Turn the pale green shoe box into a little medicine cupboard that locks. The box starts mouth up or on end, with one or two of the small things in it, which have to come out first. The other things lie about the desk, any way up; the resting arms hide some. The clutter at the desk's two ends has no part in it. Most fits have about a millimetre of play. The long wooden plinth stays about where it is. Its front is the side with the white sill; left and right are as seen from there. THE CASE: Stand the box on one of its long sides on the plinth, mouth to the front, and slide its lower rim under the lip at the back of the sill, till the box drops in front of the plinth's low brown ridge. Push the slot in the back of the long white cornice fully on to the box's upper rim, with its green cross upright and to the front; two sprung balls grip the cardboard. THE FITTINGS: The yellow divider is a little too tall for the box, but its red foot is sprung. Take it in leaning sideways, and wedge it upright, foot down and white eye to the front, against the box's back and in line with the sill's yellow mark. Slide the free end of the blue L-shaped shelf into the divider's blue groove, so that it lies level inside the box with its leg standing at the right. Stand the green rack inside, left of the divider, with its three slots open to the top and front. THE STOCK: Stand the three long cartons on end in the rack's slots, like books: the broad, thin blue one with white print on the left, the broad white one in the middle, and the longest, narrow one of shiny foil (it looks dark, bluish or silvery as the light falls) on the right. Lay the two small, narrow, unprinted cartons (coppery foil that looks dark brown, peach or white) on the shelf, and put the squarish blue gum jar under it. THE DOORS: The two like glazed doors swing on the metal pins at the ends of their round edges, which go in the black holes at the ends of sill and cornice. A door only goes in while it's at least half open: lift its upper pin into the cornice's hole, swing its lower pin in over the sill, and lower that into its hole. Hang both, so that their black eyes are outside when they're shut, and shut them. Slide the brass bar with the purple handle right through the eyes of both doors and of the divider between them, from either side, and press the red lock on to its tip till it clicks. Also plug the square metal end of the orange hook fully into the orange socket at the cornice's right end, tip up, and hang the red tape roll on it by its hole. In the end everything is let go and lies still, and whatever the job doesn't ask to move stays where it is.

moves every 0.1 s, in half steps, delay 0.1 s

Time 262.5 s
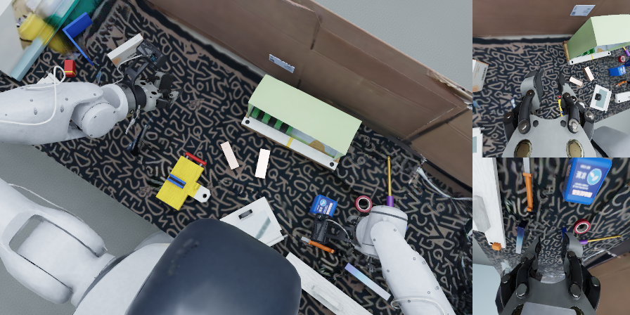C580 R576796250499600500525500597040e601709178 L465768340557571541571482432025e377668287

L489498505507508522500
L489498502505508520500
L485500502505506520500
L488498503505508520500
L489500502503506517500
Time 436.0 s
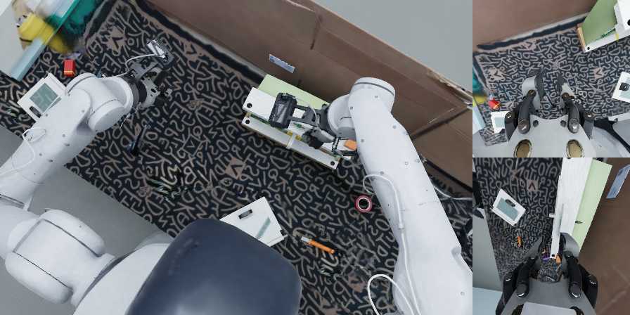C580 R540755306471595507529502596028e575671228 L461767341546579542567500426021e376735262

R476536461498478508500
R476538461498480508500
R470542452499472510500
R476536461498478508500
R476534461496480509500
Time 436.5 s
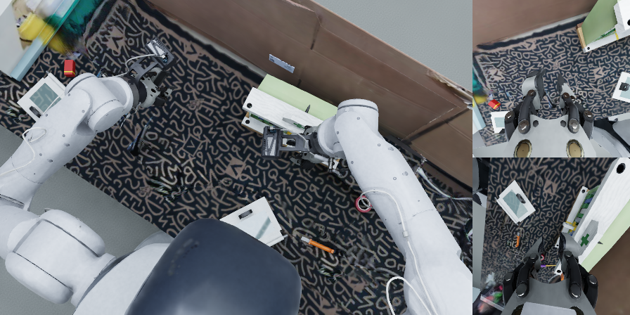C580 R533765295463593499508504600028e579676226 L461767341546579542567500426021e376735262

R475542456499474506500
R486540459498478501500e493498507
R475540459497480507500
R474548458499478506500
R464550454496478509500
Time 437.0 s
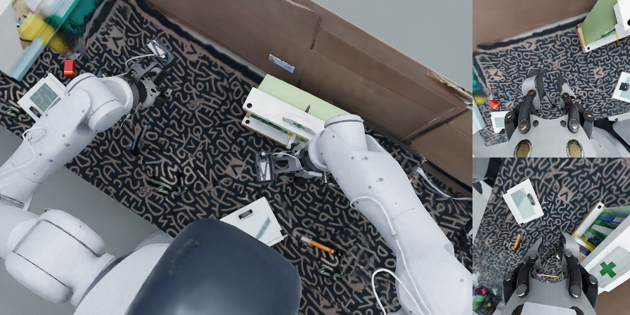C580 R528775285460591490486504599028e577676228 L461767341546579542567500426021e376735262

R465550456496480509500e490514514
R465552458498482508500e479506520
R472556454498480504500
R480534472498488504500
R476536473498490504500e475502520
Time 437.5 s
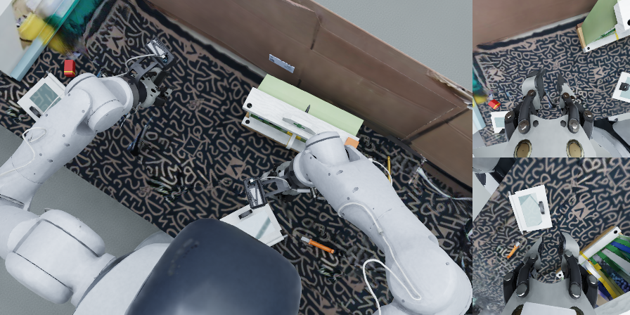C580 R519787276456588483470504595028e574682232 L461767341546579542567500426021e376735262

R471548469500486504500e465500527
R475554459498482501500
R483536473498488501500
R482530478498492504500e469500522
R482530483499494503500e461496524
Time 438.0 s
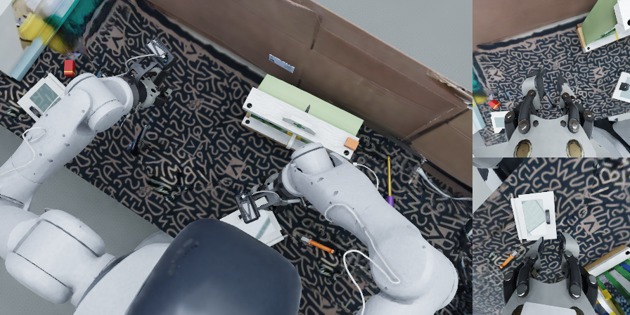C580 R514796270455587479462502592028e570684235 L461767341546579542567500426021e376735262

R489528483499492498500
R489520486498494501500
R490518487498496501500
R491516489500496500500e472496515
R493514493e466490517
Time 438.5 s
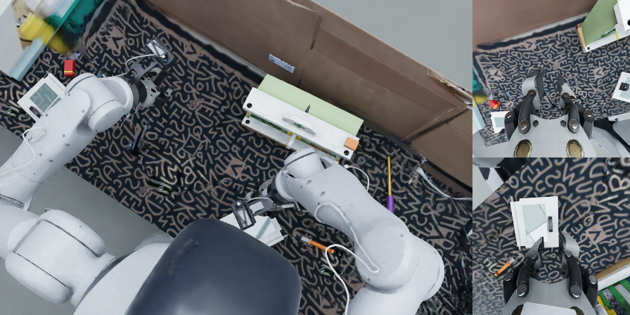C580 R511801267455586477458503591028e565685238 L461767341546579542567500426021e376735262

R497512492500494500500
R496512493
R493512493
R493510493e484500508
R497504495e485498507
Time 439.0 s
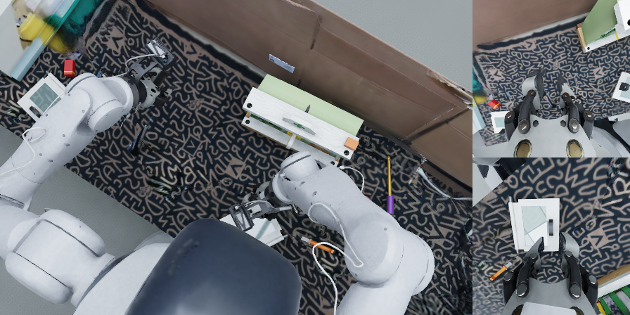C580 R510804265455586476456502590028e561685240 L461767341546579542567500426021e376735262

hold
hold
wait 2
R489522493500498500500
R480542487
R477548481
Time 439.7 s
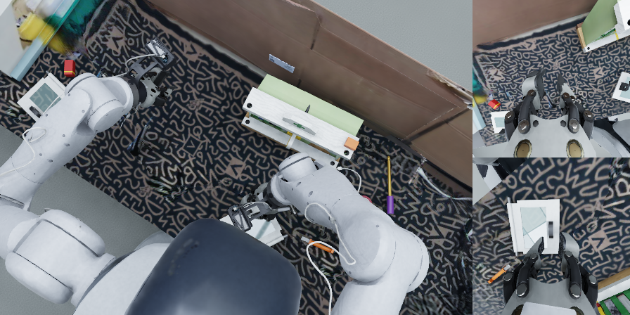C580 R509808264456587476455502589028e559686241 L461767341546579542567500426021e376735262

R479542485
R484532489
R485524491
R492514495
R496506498
